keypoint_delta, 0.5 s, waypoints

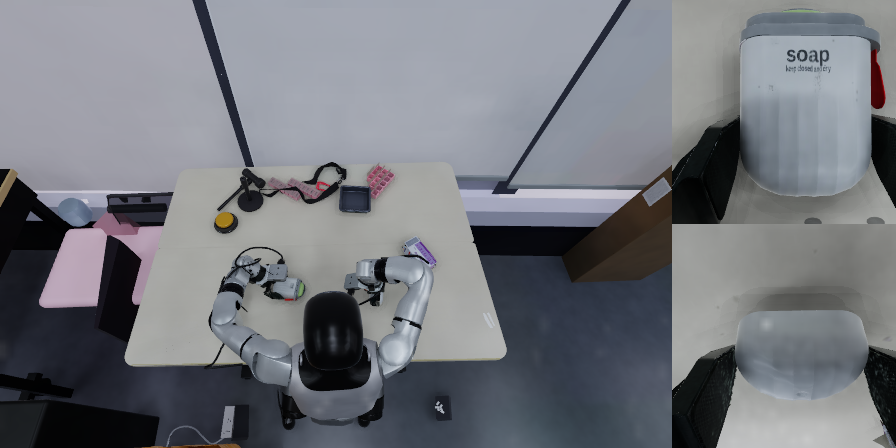R 130 1096 408, 19 98 -2, 14 -1 99, 68. L -170 1110 436, 59 80 -9, -12 -3 -99, 67. Camera 1133, 0 85 52, 100 0 0

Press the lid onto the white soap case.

R473509496347474559335476479 L500500500505501540495499458
